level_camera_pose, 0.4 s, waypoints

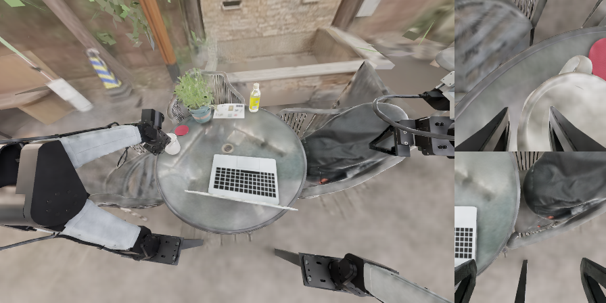R 377 258 174, 5 89 46, 99 0 -11, 98. L -365 489 383, -35 84 42, 58 -16 80, 37. Camera 575, -6 82 56, 100 7 0
R594564293505589546599500489098 L409622346465584542558484580037

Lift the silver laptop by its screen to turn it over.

L414605342466585540559486579038
